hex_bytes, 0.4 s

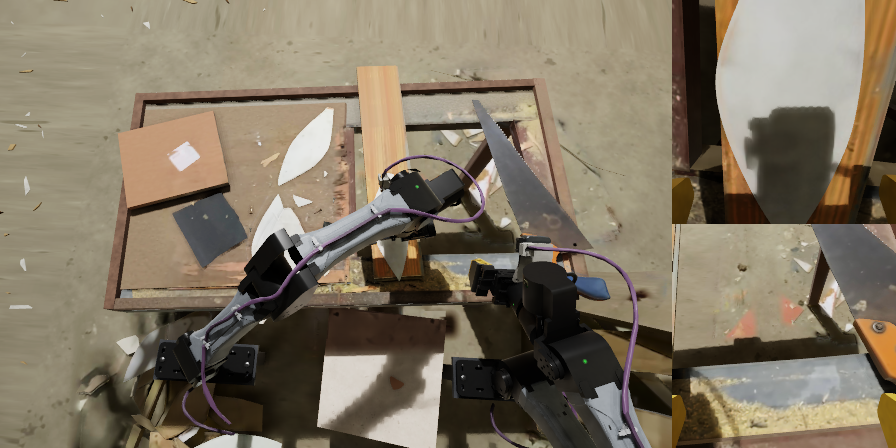R 323 759 160, 4 70 71, 100 0 -5, 93. L 122 838 253, -2 99 11, 99 0 15, 92. Camera 898, 0 95 30, 100 0 0

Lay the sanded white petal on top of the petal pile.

80080080080080080000079380F8C37F57FA812000
